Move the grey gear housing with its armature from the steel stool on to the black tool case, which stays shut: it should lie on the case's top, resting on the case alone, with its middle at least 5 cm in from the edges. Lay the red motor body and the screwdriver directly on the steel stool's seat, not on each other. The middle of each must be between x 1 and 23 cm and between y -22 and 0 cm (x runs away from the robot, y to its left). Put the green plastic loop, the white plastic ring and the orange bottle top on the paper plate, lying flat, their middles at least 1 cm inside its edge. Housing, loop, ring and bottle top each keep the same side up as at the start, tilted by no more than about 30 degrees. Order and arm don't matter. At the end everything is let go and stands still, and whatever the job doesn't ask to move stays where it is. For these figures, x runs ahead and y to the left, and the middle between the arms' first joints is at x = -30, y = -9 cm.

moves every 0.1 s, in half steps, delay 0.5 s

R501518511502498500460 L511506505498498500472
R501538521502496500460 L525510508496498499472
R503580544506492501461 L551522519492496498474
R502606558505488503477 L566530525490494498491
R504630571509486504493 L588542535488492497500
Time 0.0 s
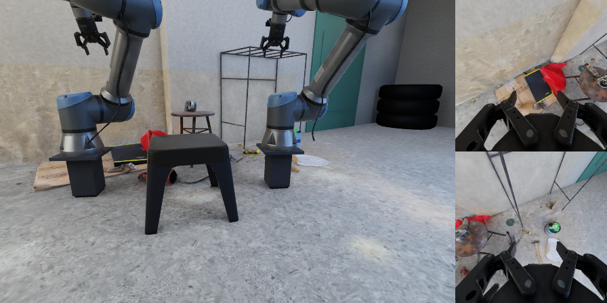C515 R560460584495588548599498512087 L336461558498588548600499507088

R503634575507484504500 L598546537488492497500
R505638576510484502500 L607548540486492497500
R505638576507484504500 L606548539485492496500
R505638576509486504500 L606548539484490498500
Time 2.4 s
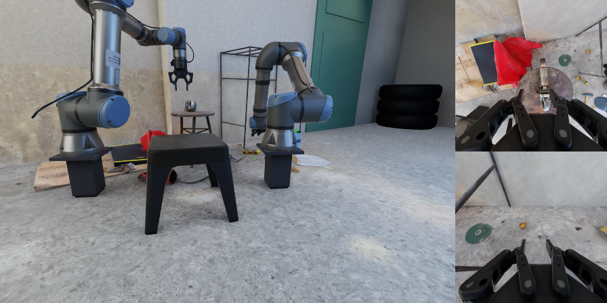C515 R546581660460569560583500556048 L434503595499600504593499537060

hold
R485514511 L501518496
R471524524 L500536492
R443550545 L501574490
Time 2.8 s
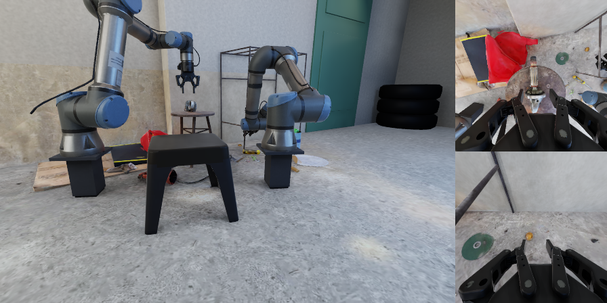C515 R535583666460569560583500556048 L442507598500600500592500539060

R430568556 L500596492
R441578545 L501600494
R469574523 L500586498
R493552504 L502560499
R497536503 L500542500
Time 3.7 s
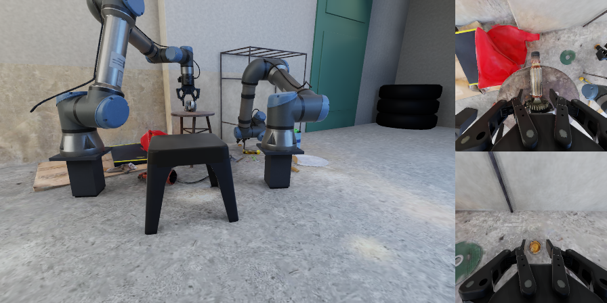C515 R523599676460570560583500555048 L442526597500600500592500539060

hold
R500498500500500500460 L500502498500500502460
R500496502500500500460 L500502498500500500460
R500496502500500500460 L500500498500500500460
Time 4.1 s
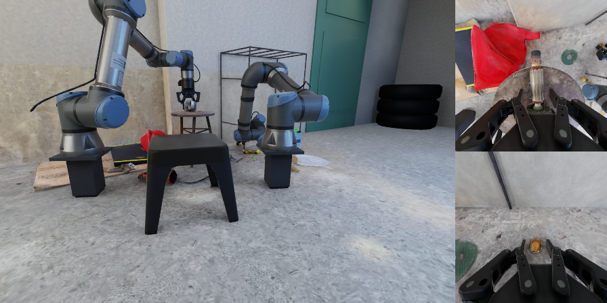C515 R523602676460570560583500556048 L442530597500600500592500539060

R500496502500500500468 L500498502500500500460
R500498500500500500471 L498496501500500500472
R500500500500500500471 L500498502502500500472
R500500500500500500471 L500500500500500500472
hold
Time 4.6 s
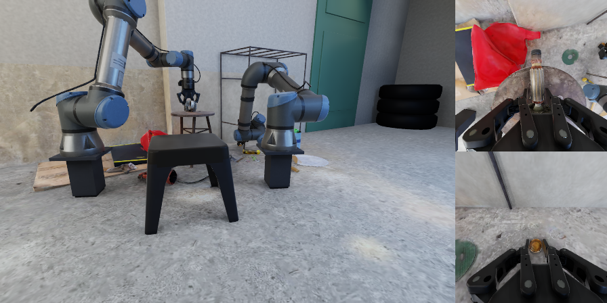C515 R523602676460570560583500556030 L442530596500600500592500539035

hold
hold
hold
hold
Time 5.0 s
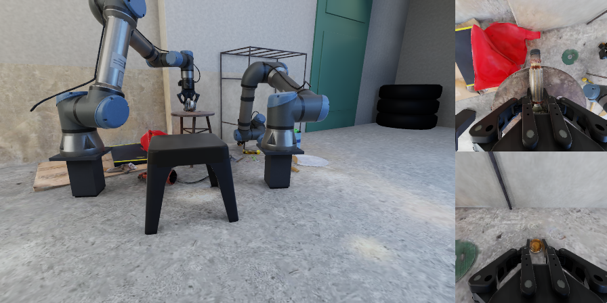C515 R523602676460570560583500555028 L441530597500600500592500539028

hold
R503484497 L500484500
R505466495 L500468500
R531438477 L486440498
R556424461 L470428494
R584426431 L424446489504496501490
R590436414 L393476483505494503490
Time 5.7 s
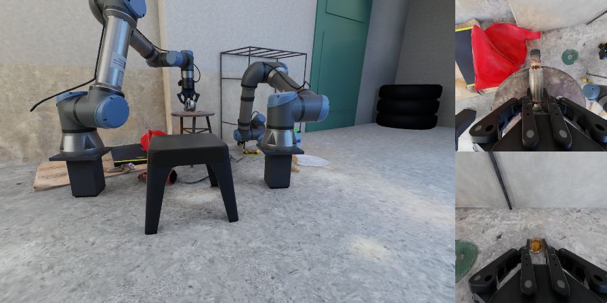C515 R523602676460570560583500555028 L441530597500600500592500539028

R597456395 L361502479505494503490
R595464388 L357504478503494503490
R590476381 L351508478503494503490
R585478377 L351506476505494505490
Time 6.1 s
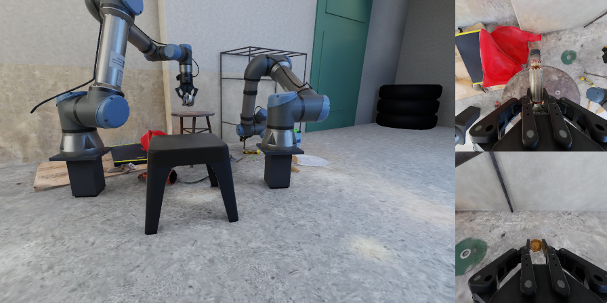C515 R529591671460570559583500555028 L438521596500600500592500539028

R578484371 L351508476505494505490
R573486370 L353508477505494503490
R564490364500502500490 L353516479505494503490
R560494363 L355524477505494503490
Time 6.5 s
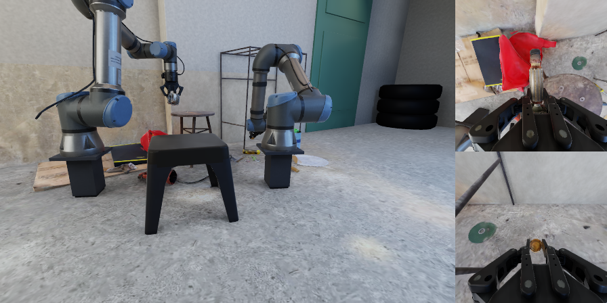C515 R546583653460570559583500555028 L415520592498600502590501543028

R569496367 L361542479505494505490
R580498374502502500490 L365556480503494503490
R601502390 L381582482503494503490
R612506401 L390596484503496503490
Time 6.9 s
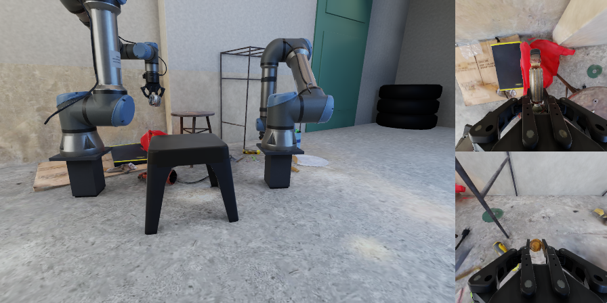C515 R560581629460570560583500555028 L388522588495600505589502546028

R630508426498502500490 L417620487
R637506440 L432630491
R645508465 L460644494
R649512474502502500490 L474646497
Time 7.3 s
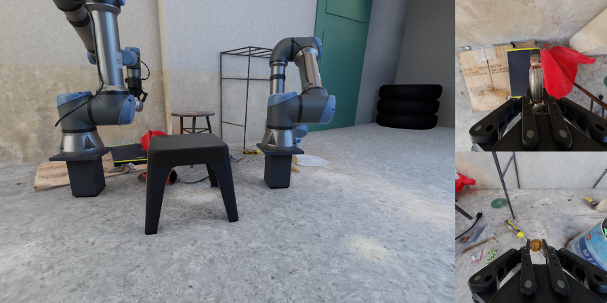C515 R573580606461569561584500554028 L363530584493599507587503549028

R630540486 L490648499
R609568487 L498646501
R562588491 L504622501
R533584494 L506596501
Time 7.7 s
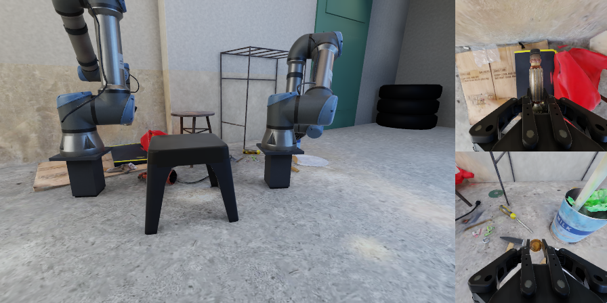C515 R596581593462570560585500553028 L348551582491599509586503551028

R505562497 L504560501
R502542499 L504542499
R499520498 L502518500
R499510498 L502508500
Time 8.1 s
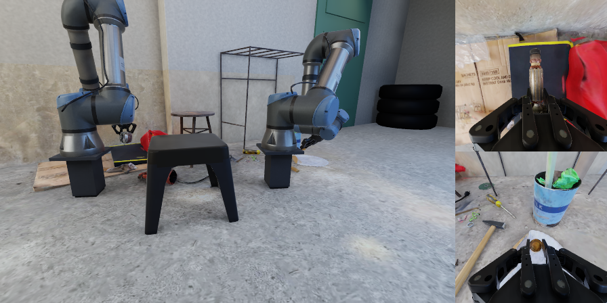C515 R618589590462569561585500553028 L346577583491599509586503551028

hold
hold
hold
R500500498500500500519 L500500500500500500540
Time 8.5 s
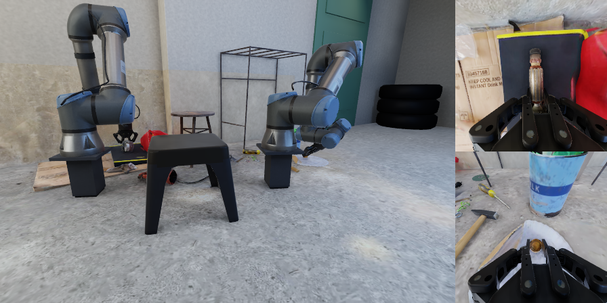C515 R620599590462569561585500553028 L347588583491599509586503551028

R500500500500500500519 L500500500500500500540
R500492500500500500519 L500484500500500500540
R500484500500500500515 L500470500500500500540
R500464500 L500430500500500500533
R500452502 L500404500500500500520
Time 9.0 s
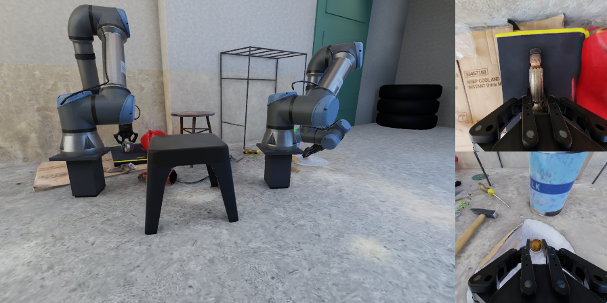C515 R620600590462569561585500553028 L347588583491599509586503551028

R490432499 L511382482500498500507
R480424499 L522384462500496498500
R454432494493498494500 L547420421499486498500
R436448492486496488500 L564456395499478496500
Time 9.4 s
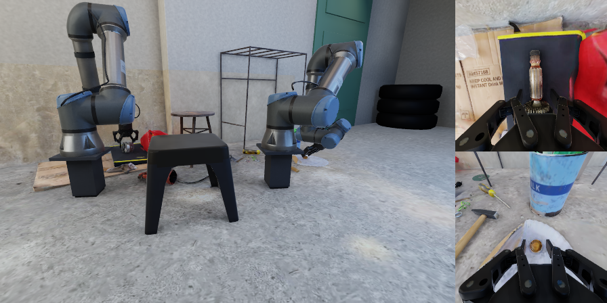C515 R620598589462569561585500553047 L347585583492599508586503551070

R412474488478492482500 L580490372497472497500
R405488486476490479500 L580496372499472496500
R396502486474488479500 L585504371499472496500
R397504484474490479500 L584508373499472496500
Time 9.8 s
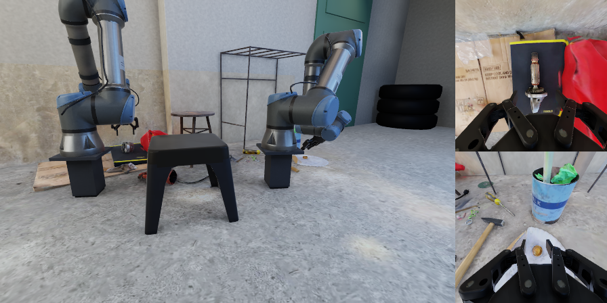C515 R618587589462570561585500553047 L349566578492599508585503552084

R396504486474490479500 L589510376499472496500
R397504484474490479500 L593514379497472495500
R396504486474490479500 L598518383497472495500
R396504486475490477500 L601522388497472497500
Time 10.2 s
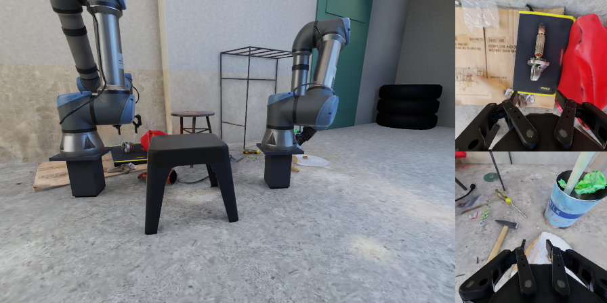C515 R602583587467581549582499557047 L363563557493600506576501565084

R396504486475490477500 L606526391499472498500
R397504484474488479500 L609530396499472496500
R397502484476490479500 L612534401499472496500
R397502484476490479500 L614538403497472495500
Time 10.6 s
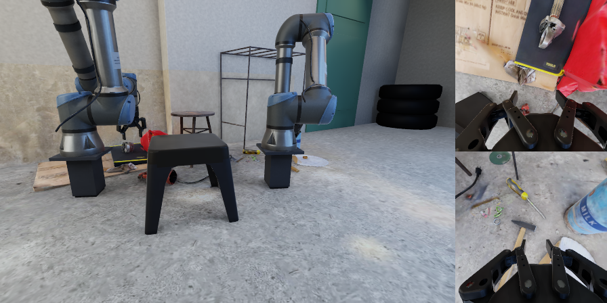C515 R584584584476591533578498562047 L379565535495600504563500578084

R408502489480492482500 L609536406497474497500
R422502490481492485500 L605534411497476495500
R444502494486494488500 L581526432499480498500
R458500495490496491500 L560520451499486498500
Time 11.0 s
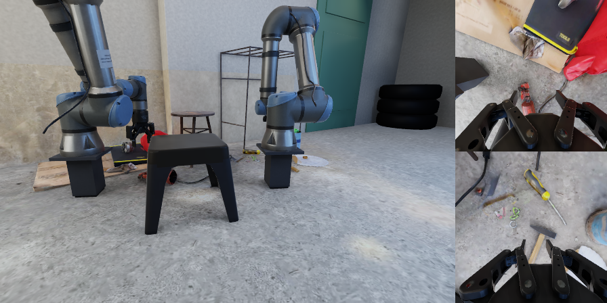C515 R565585580487598517573498568047 L398569516497600502548499588084

R480500499495498497500 L526508478500492500500
R491498502 L511504490
hold
hold
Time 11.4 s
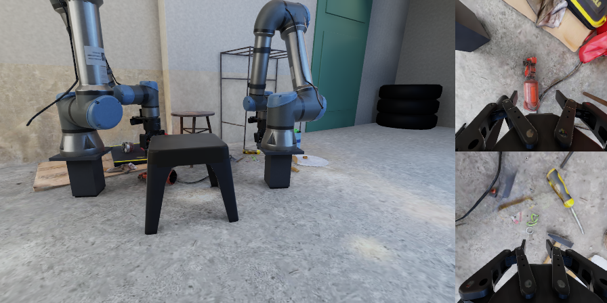C515 R549585578497600503570500572047 L418576500499600500534500594084

hold
hold
R500516502 L500516500500502500500
R500532500 L502534499500504500500
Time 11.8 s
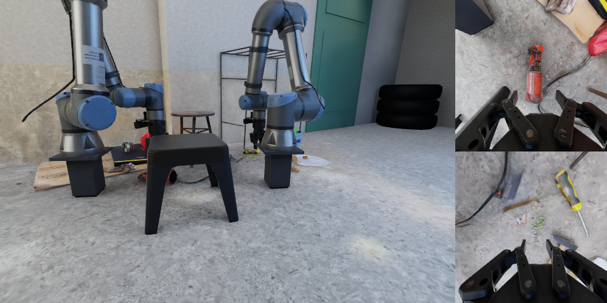C515 R546586577500600500569500573047 L423577495500600500529500596084

R498566500 L503572497500506500500
R498584500 L503598497500506500500
R500582498 L499602496
R500560500 L499588496
R500536500 L500556498
R500526500 L500540498
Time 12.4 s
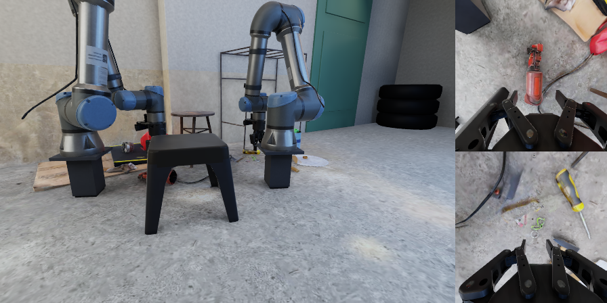C515 R545589578500600500569500573047 L424581495500600501530499595084

R500514500 L500516500
R500506500 L499508498
L500500500
hold
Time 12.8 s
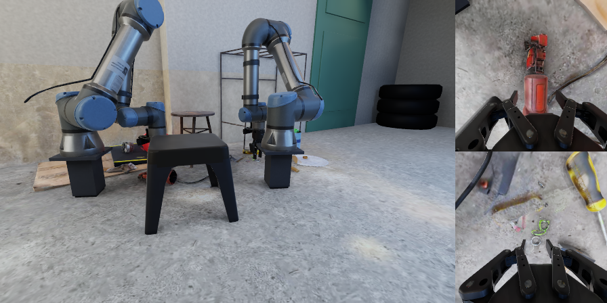C515 R545602578500600500569500573047 L424598495500600501532499595084

hold
R500502498500500500491
R500504498500500500491
R500504500500500500491
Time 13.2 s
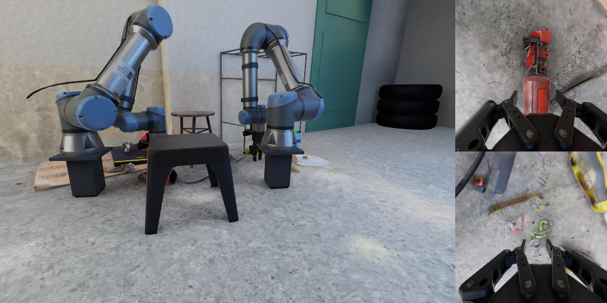C515 R545604578500600500569500573047 L424601495500600500532500595084

hold
hold
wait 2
R500500498500500500461 L500500500500500500460
R500500498500500500461 L498500500500500500460
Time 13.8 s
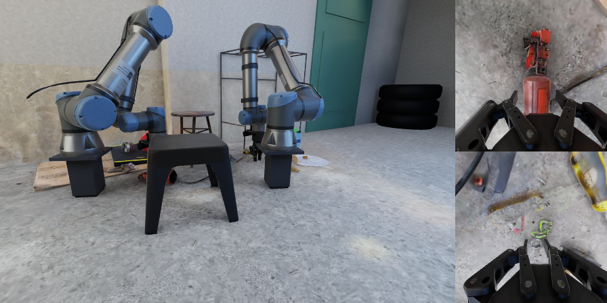C515 R545604578500600500569500573038 L424601495500600500532500595084

R500500500500500500462 L498500500500500500460
R500500500500500500476 L500500500500500500460
R500500500500500500476 L500502500500500500460
R500500500500500500476 L500502500500500500460
L500500500500500500460
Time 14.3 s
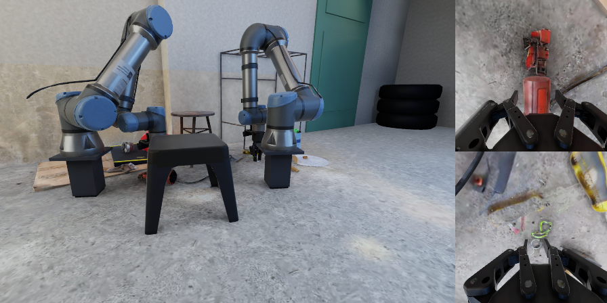C515 R545604578500600500569500573031 L424601495500600500532500595073

hold
L500500500
hold
hold
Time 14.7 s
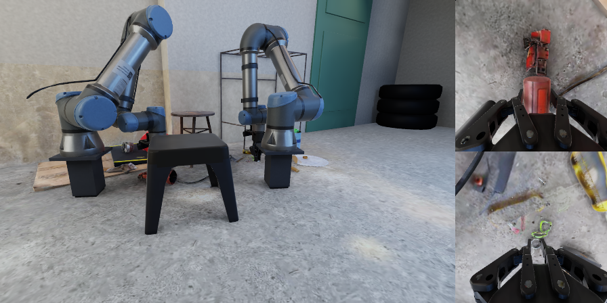C515 R545604578500600500569500573024 L424601495500600500532500595060

hold
hold
hold
R500498500
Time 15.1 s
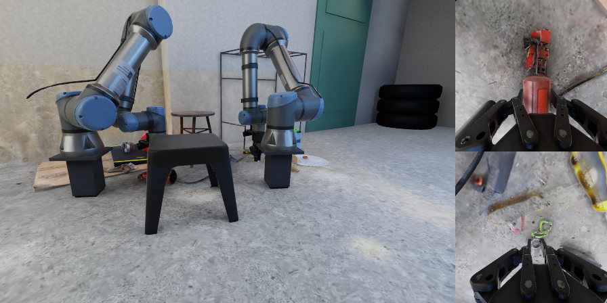C515 R545604578500600500569500573024 L424601495500600500532500595060

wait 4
R500488500 L500482500
R500476500 L500466500
R504448499 L501424502
R506430500 L500398502
R531418500 L503366511502510499490
R552420499 L504362517500520498490
R589444498 L508354533500526498490
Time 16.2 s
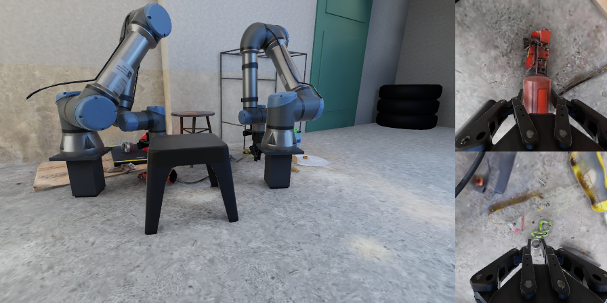C515 R545603578500600500569500573024 L424599495500600500532500595060

R606466498 L509356539500526500490
R622492498 L512360551502526500490
R622496498 L512364557502528500490
R622500498 L515372572500526500490
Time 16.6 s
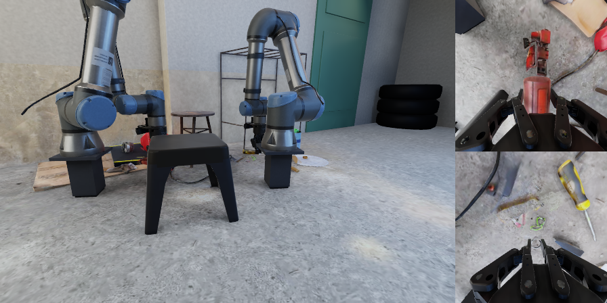C515 R548591578500600500569500573024 L424581496500600500535500594060

R623500496 L517376581500526500490
R623500496 L521388594500526500490
R625500497 L524394601500528500490
R623500496 L526410614500526500490
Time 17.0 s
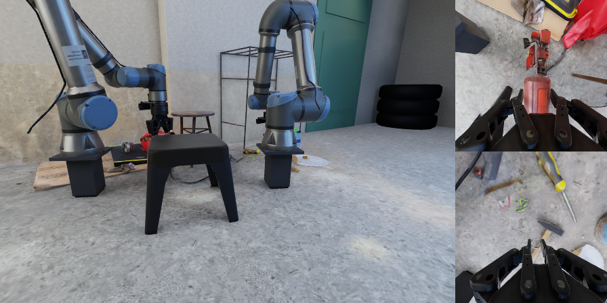C515 R567585577500600500569500573024 L426555503500600500550500586060

R625500497 L527420620500526500490
R622500498 L527438629500526500490
R625500497 L528446633500528500490
R616516497 L528460639500526500490
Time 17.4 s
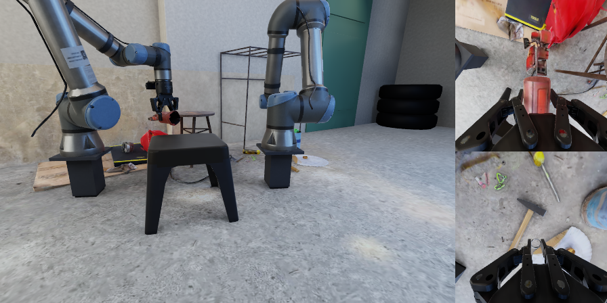C515 R589585577500600500569500573024 L429533518500600500564500577060

R611530495 L532468640500526500490
R579558498 L526502622500522500490
R556574498 L523528605500518500490
R523574498 L513560563498510500490
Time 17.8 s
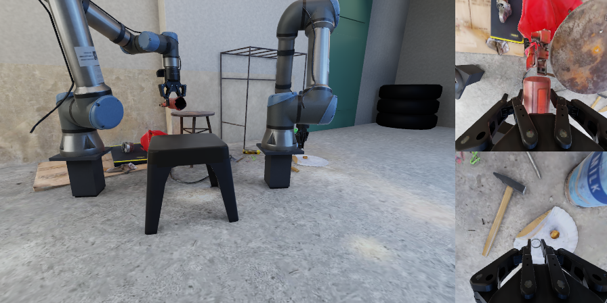C515 R611585577500600500569500573024 L434519540500600501576499565060

R513560499 L509566537
R502538500 L502558509
R502530500 L499540504
R500514500 L500518500
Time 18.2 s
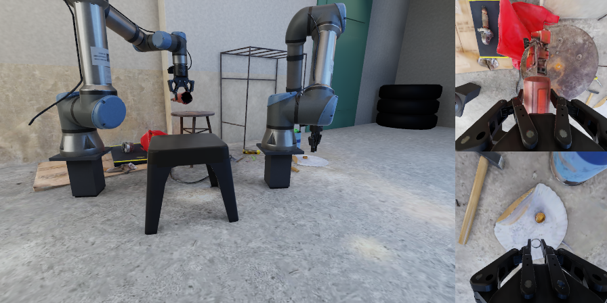C515 R629591576500600500569500573024 L439516563500600501585499553060

R500506500 L500510500
hold
hold
hold
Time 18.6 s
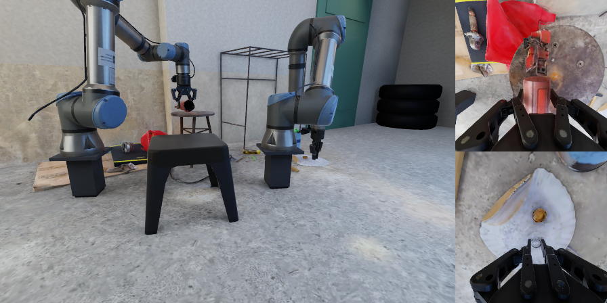C515 R631601576500600500569500573024 L441526570501600500587499550060

hold
R502500500500500500518 L500500500500500500524
R502500500500500500518 L500500500500500500524
R500484500500500500518 L500488500500500500524
R500468498500500500513 L500478500500500500517
R490430499 L500448500
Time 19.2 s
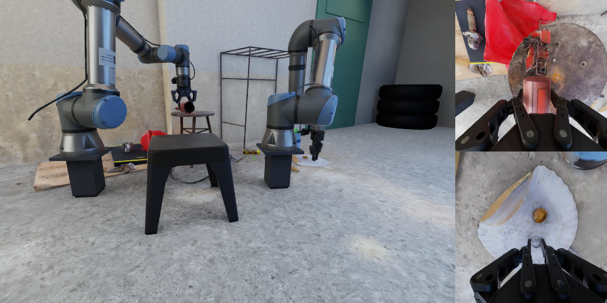C515 R631602576500600500569500573024 L441528570501600500587500550060

R479406501 L500428500
R433410505500520500500 L488394497
R397434507500542500500 L477378494
R357472509500562500500 L441382489
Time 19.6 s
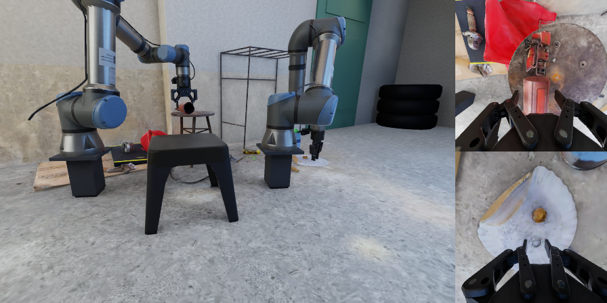C515 R631601576500600500569500573042 L441527570501600500587500550082

R349488509500566500500 L413402484
R340504511500568500500 L382436478
R342502511500570500500 L372456475
R342502511500570500500 L364470475
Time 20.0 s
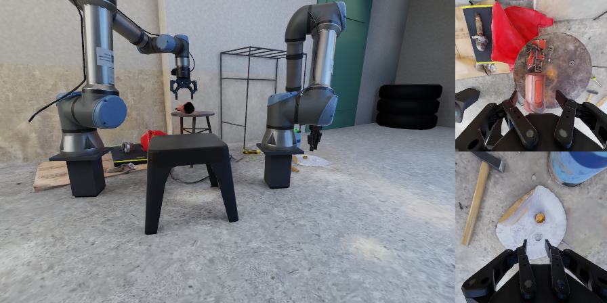C515 R625586577500600500573500568042 L440513570501600500587500550084

R340502511500570500500 L364470475
R340502511500568500500 L362472473
R340504511500570500500 L362472473
R347502510500568500500 L372474475
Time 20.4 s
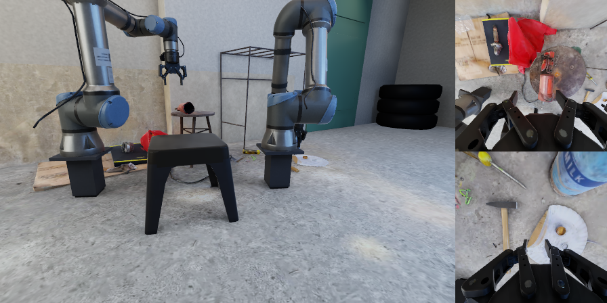C515 R598584578500600500594500533042 L424497567501600500587499550084

R353504510500566500500 L380474477
R387502506500550500500 L410482481
R417504503500536500500 L434486485
R463502501500516500500 L471496493
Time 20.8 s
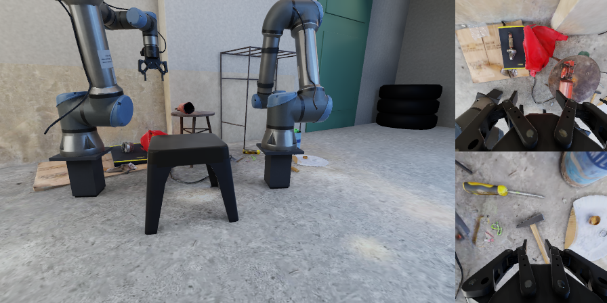C515 R569584581500600500599500490042 L399492563501600500587499550084

R484502500500506500500 L487498495
hold
hold
hold
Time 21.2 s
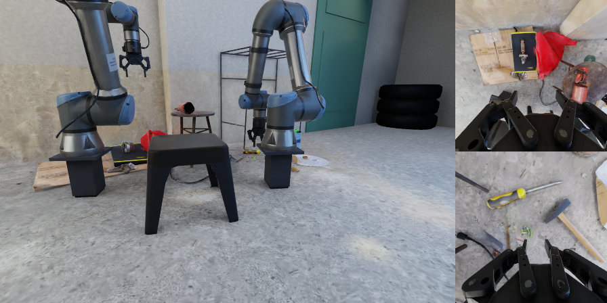C515 R545585582500600500589500454042 L380487559501600500587499550084

hold
hold
hold
hold
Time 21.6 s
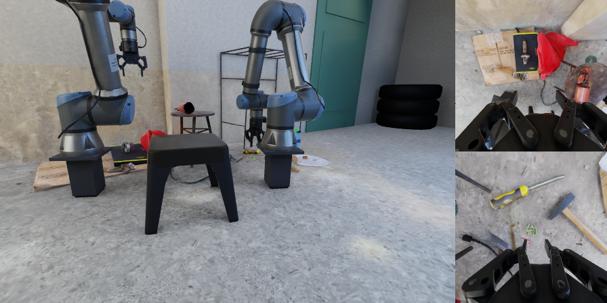C515 R541585582500600500587500450042 L377487559501600500587499550084

R500524500500498500500
R502548499500494500500
R503582497500492500500
R503598497500492500500
R501584496
R500556498
R500522500
R500510502
hold
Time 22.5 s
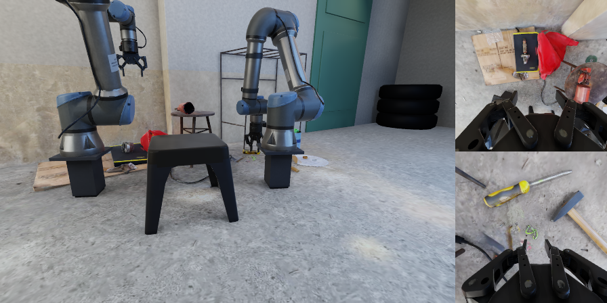C515 R542594582499600500588501453042 L377487559501600500587499550084

hold
hold
hold
R500500500499500498460
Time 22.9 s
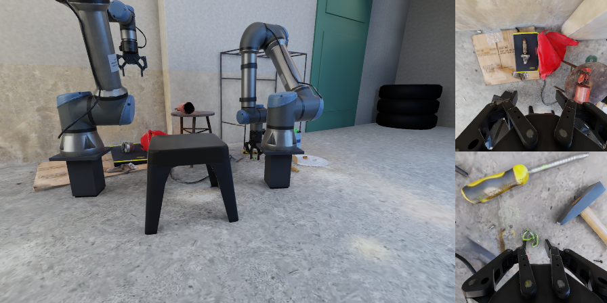C515 R542604582499600500589501454042 L377487559501600500587499550084

R500500500499500498460
R500500500500500500460
R498498500501500502474
R500500500500500500484
R500500498498500500484
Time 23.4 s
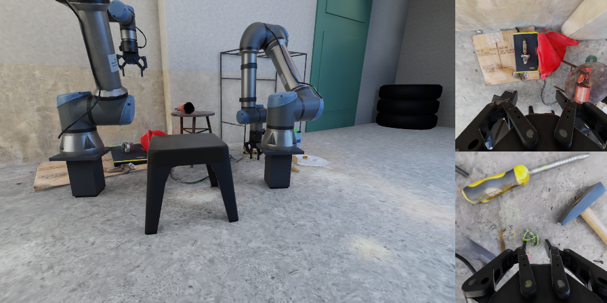C515 R542604582500600500589500454042 L377487559501600500587499550084

R500500500500500500484
hold
hold
hold
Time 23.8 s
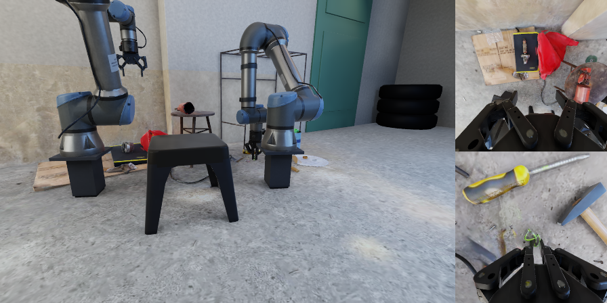C515 R542604582499600500589501454016 L377487559501600500587499550084

hold
hold
hold
hold
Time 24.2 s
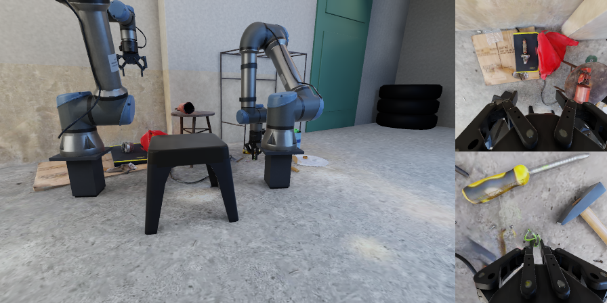C515 R542604582500600500589500454016 L377487559501600500587499550084

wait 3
R500482500
R500464500
R513426499
R526402496
R569408487
R604434479500498500490
R639470472
R646484471500496500490
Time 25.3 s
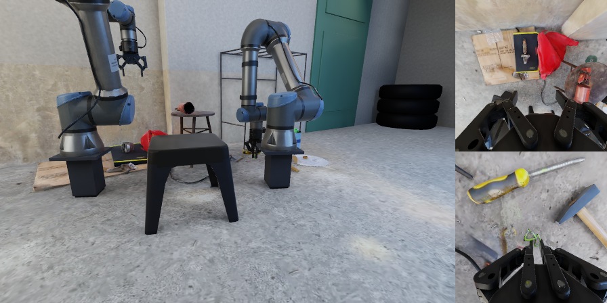C515 R542600582500600500589500454016 L377487559501600500587499550084

R651498466
R651498468500494500490
R649498468
R651496468500494500490
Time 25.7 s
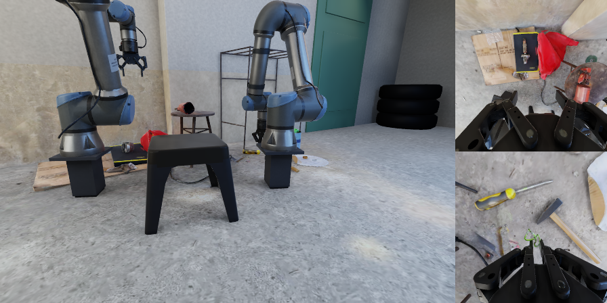C515 R555586579500600500589500455016 L377487559501600500587499550084

R651500468
R652502469500496500490
R633530472
R614556475500496500490
